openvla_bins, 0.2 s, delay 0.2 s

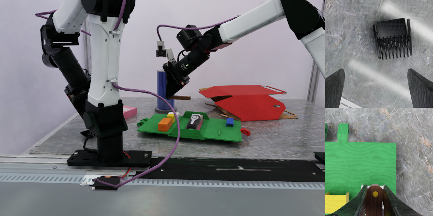R 20 -52 883, -73 56 40, 30 -26 92, 14. L -249 12 775, 35 79 50, 48 31 -82, 61. Camera 300, 0 -96 -26

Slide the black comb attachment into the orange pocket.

128 128 128 128 128 128 0 128 128 128 127 127 128 182
